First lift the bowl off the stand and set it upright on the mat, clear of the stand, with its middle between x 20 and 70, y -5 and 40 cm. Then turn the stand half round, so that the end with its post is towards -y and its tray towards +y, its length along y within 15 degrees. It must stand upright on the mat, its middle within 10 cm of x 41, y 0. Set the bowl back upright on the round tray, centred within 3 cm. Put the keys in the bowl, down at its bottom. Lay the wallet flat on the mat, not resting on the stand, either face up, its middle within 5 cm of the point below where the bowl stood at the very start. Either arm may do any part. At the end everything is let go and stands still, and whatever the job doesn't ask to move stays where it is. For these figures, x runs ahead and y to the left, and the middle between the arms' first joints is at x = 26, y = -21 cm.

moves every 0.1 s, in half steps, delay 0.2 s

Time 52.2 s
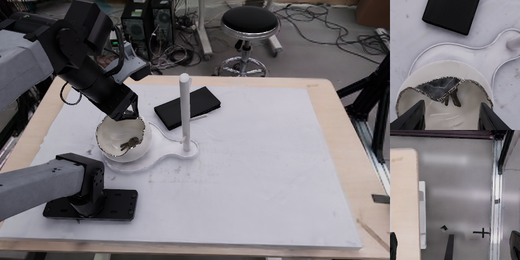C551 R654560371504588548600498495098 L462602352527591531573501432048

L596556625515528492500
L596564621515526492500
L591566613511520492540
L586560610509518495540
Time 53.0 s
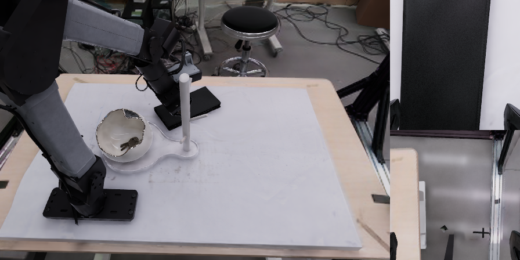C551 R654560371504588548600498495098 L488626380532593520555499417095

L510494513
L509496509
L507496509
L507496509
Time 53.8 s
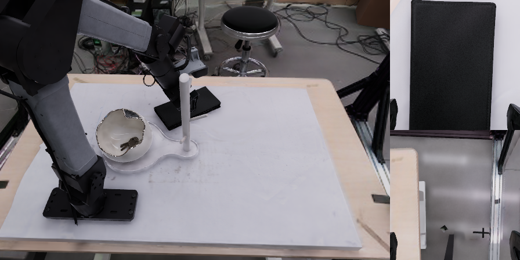C551 R654560371504588548600498495098 L492626385535591521553500415097

L497500496
L497500496
hold
hold
hold
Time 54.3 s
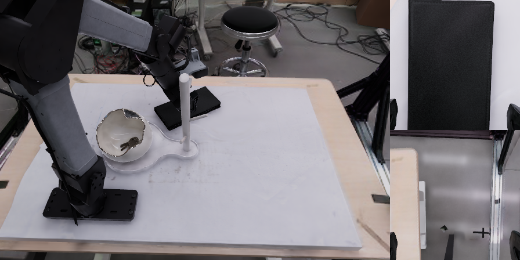C551 R654560371504588548600498495098 L492626385535591520552499415097

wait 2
L498512510504496499500
L493524519506494499500
L499536520506496499500
L502544514
L503546506
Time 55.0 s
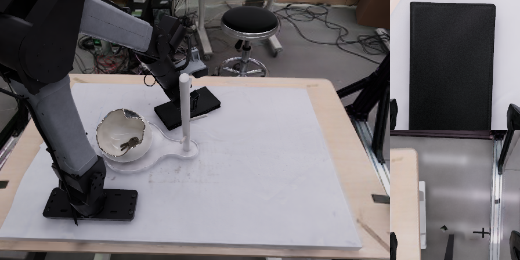C551 R654560371504588548600498495098 L492627386536591522552500415097

L502540502
L500534502500496502500
L498534498
L497536494496498503500
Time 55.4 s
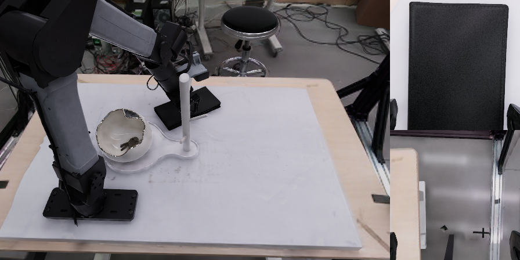C551 R654560371504588548600498495098 L493631388536591522553500415097

L497536492
L497534492497498505500
L497532492
L497528492
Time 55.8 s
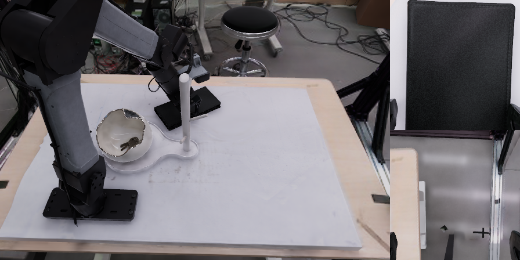C551 R654560371504588548600498495098 L494633388536591522553500415097

L497528492
L497528492
L497528492
L497526492
L497526492
L497526492
L497526492
L497526492
L497526492
L497526492
L497526492
L497526492
L497526492
L494510489497498505500
L494496487495498505500
L496492488497498505500
L498490490
L498490490
L498492490
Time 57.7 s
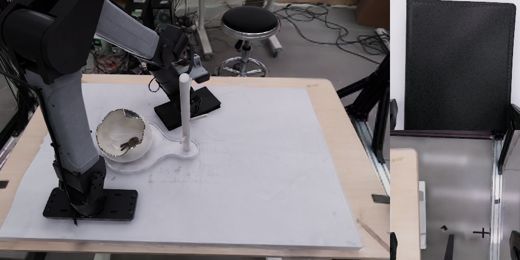C551 R654560371504588548600498495098 L494633388536591522553499415097

L496492490
L496494490
L496494490
L496494490
L497492492
L497492494
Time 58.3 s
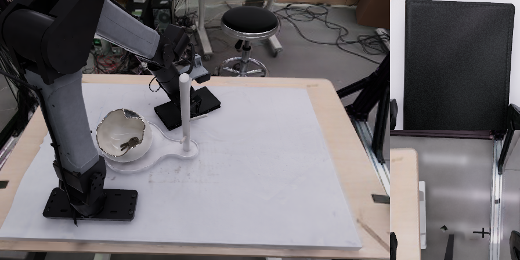C551 R654560371504588548600498495098 L494633388535591521554499416097

L496490503
L499490504
L501492506
L501496506
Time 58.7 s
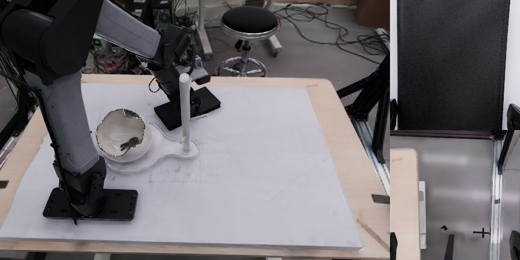C551 R654560371504588548600498495098 L493633386533592519553498415097

L499500506
L501500506
L501500506
L501500506
L501500506
L501500504
hold
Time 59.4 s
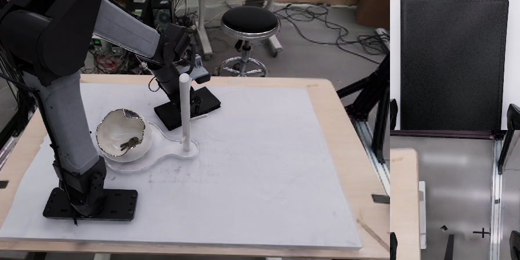C551 R654560371504588548600498495098 L494632386534592520554499416097

hold
hold
hold
L500508500502500500500
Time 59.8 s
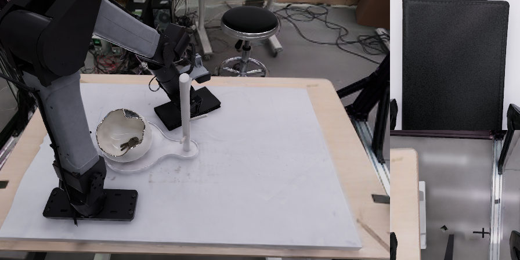C551 R654560371504588548600498495098 L494632387534592521554499416097

L502514502
L500520502
L497528496
L495532491
L492538485492500503500
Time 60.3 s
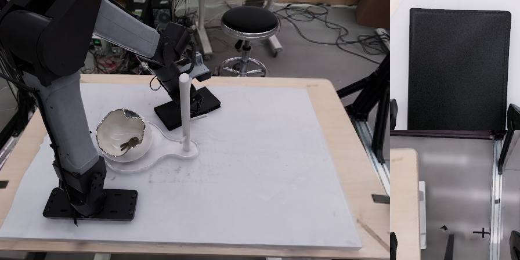C551 R654560371504588548600498495098 L495631389535590524554501416097

L491542483492500503500
L491540483492500503500
L491536483490500504500
L491534483491500505500
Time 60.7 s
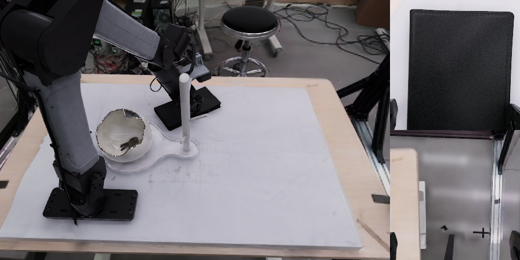C551 R654560371504588548600498495098 L495632389536590525554502416097

L491534483491500505500
L493534483491500505500
L491534483491500505500
L491530483491500505500
L490528485491500505500
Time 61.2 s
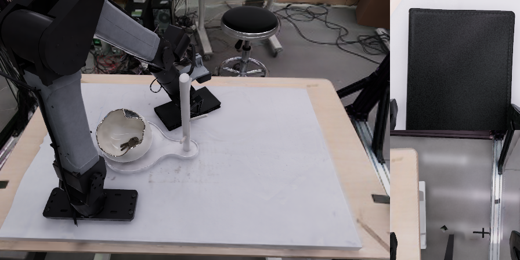C551 R654560371504588548600498495098 L495633389536590525554502416097

L490528485493500505500
L489528483493500505500
L491528483491500505500
L491528483491500505500
L489528483493500505500
L490528485493500505500
L489528483491500505500
L491528483491500505500
L489526483493500505500
L490508487495496509500
L489488492498492512500
L494484487506490513500
L501480484513488516500
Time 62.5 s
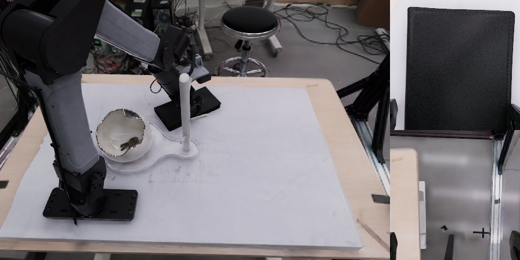C551 R654560371504588548600498495098 L495633389536590525554501416097

L503492481512492512500
L501506484509496509500
L491510495503496506500
L487502510
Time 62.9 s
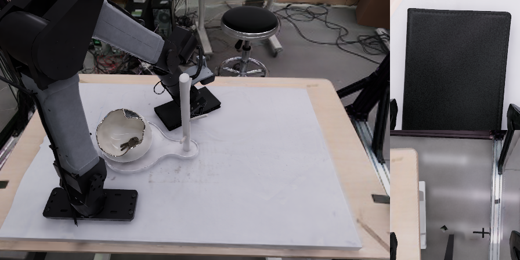C551 R654560371504588548600498495098 L496633387530591529556508418097

L486500514
L488500514
L490502512498500498500
L493502507
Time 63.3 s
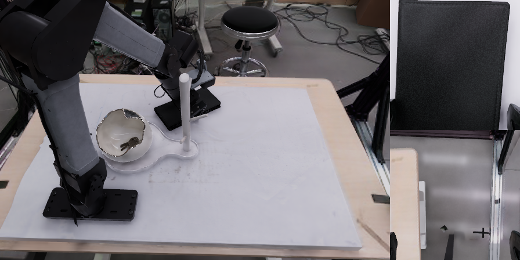C551 R654560371504588548600498495098 L495634386529591530557509418097

L499504506493508493500
L503506504488510490500
L503510506486510490500
L504506510489508492500
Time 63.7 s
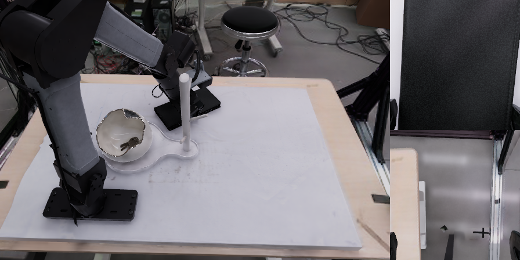C551 R654560371504588548600498495098 L493635387529591528557507418097

L503502508493506493500
L501500508497504496500
L501498506
L501498506
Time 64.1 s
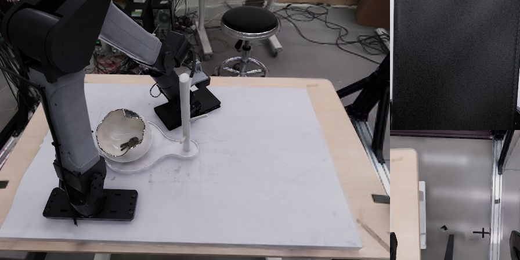C551 R654560371504588548600498495098 L494637387533592522555500417097

L501498506
L501498506
L501498506
L499498506
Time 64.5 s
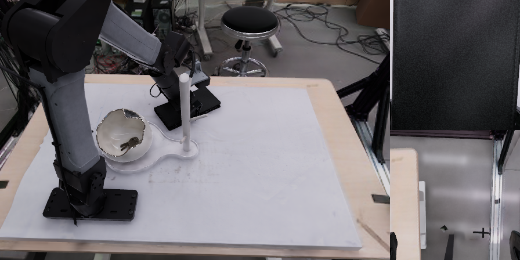C551 R654560371504588548600498495098 L494637387534592522555500416097

L499498504
L499498504
hold
hold
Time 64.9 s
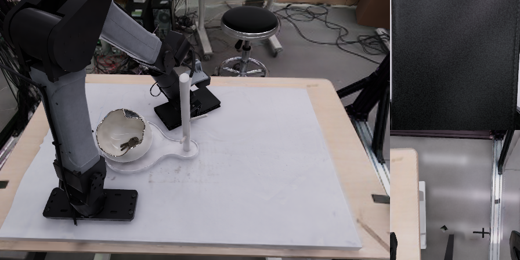C551 R654560371504588548600498495098 L494637388534592521554500416097

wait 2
L500498500500500500495
L500498500500500500495
L500498500500500500490
L500498500500500500490
L500498500500500500490
L502498500500500500490
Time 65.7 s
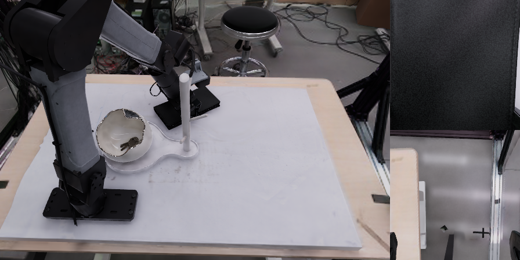C551 R654560371504588548600498495098 L494637388534592521554499416090

L502498500500500500495
L502498500500500500495
L504480497500500500495
L505462495498498500505
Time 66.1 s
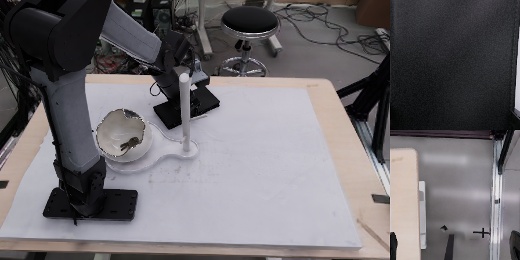C551 R654560371504588548600498495098 L493637388534592521554500416088

L531448493496490503500
L558436493498484502500
L601430488498478502500
L629434482496474503500
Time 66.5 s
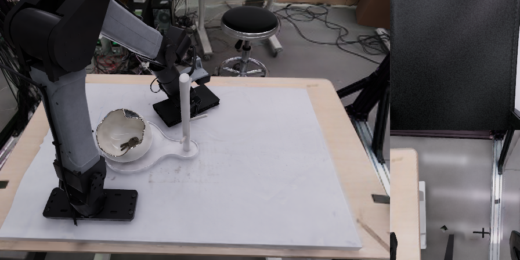C551 R654560371504588548600498495098 L495634389531593520556499417088

L637450470494464503500
L631474457492456503500
L616500437494450501500
L610512428496448499500
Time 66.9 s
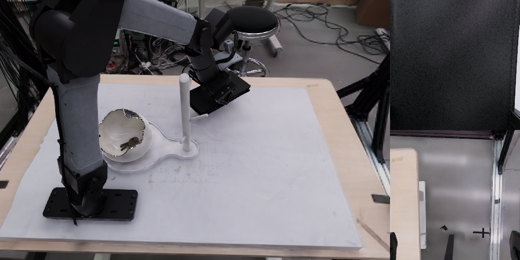C551 R654560371504588548600498495098 L518622387531592524562500421088

L612520428500452498500
L621522432504456497500
L627524442506460497500
L625524446506464497500
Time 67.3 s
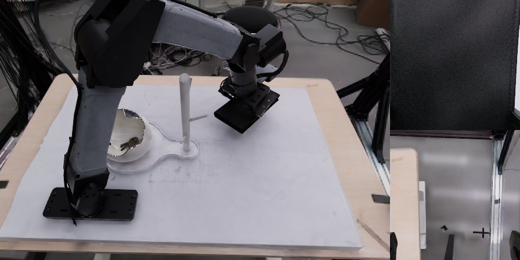C551 R654560371504588548600498495098 L539624374526593527574498433088

L607524461506470497500
L588526470506474497500
L548532486504480499500
L524536496504486499500
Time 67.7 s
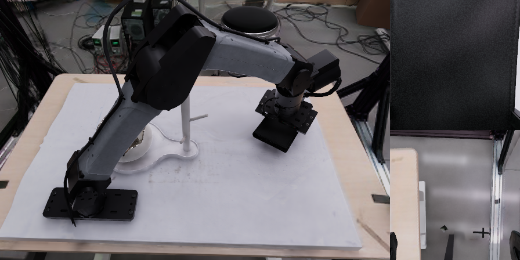C551 R654560371504588548600498495098 L562628364526591531581497441088

L498536502505490503500
L495532505505492503500
L494528503505494503500
L490528500503496506500
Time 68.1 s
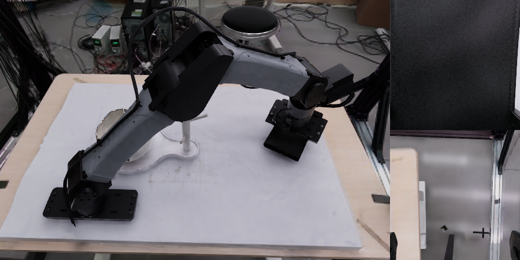C551 R654560371504588548600498495098 L567633362524592532584497445088

L490526500503496506500
L490522500503496506500
L490520500503496504500
L490518500503498504500
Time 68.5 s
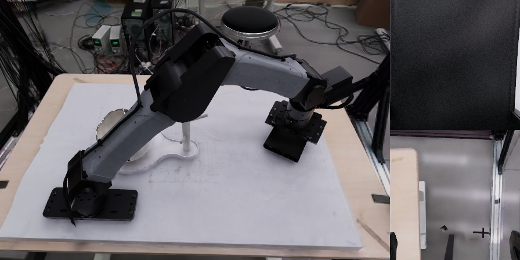C551 R654560371504588548600498495098 L567634363524592532584497446088

L490518500
L492516499
L494512499
L498506500
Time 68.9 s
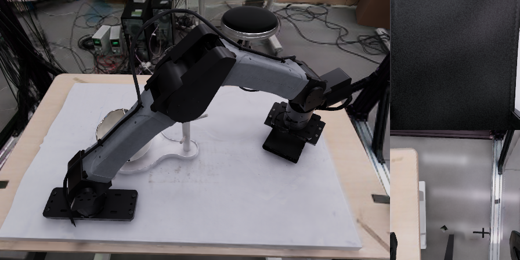C551 R654560371504588548600498495098 L566636362523592532584498446088

hold
hold
hold
hold
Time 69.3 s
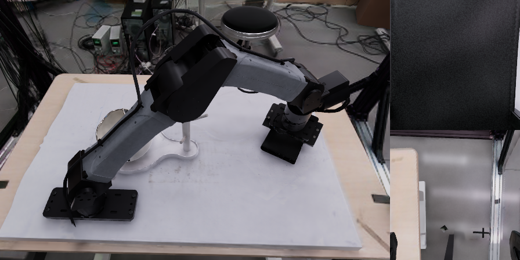C551 R654560371504588548600498495098 L565637363522592533585499447088

hold
L498500498500500502514
L498498498500500502510
L493490495498500502507
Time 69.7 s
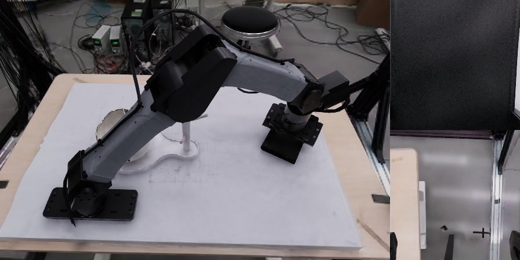C551 R654560371504588548600498495098 L565637363522592534585499447090

L490484489
L481460481499500504500
L473436470497498505500
L469404460
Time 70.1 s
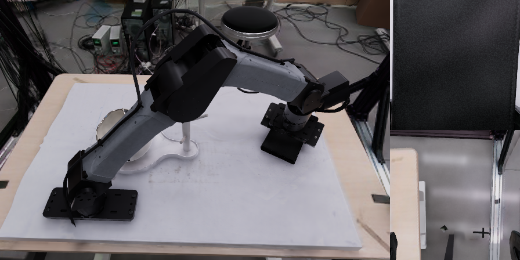C551 R654560371504588548600498495098 L565637363521592534585500448097

L467374455
L476374461501502496500
L487386472503502493500
L493420483501502494500
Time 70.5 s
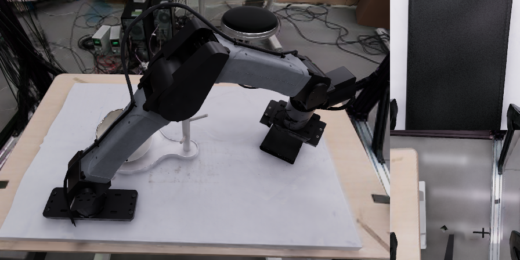C551 R654560371504588548600498495098 L561629358519593533585501448097

L495448491
L495462493
L497462494
L499460496
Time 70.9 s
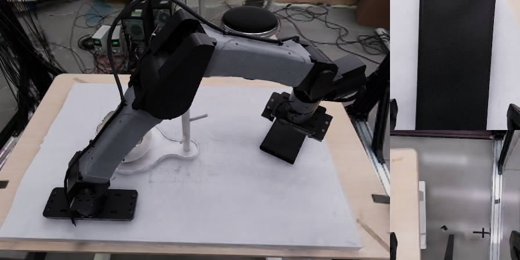C551 R654560371504588548600498495098 L560621356520592534585501447097

L499460496
L501462496
L506466497501500494500
L506478497
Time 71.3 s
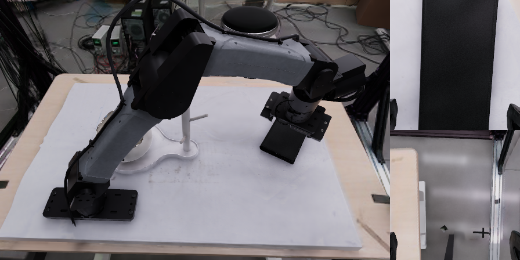C551 R654560371504588548600498495098 L559620356519592533585501447097

L504496497
L499508496
L497510496
L500510498
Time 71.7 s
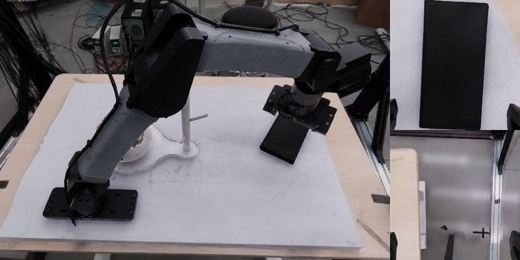C551 R654560371504588548600498495098 L560615356522591534585499448097

L500510498
L500510500
L500508500
L500510500
L500508500
L500508500
L500508500
L500508500
L500508500
L500508500
L500508500
L500508500
L500508500
L500506500
L500504500
hold
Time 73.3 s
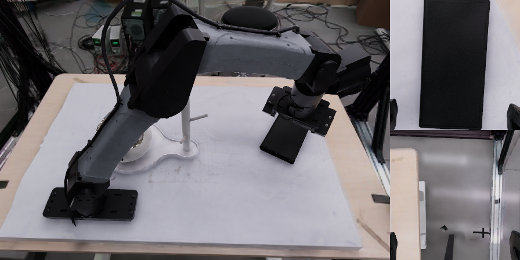C551 R654560371504588548600498495098 L560616356521592534585500448097

done
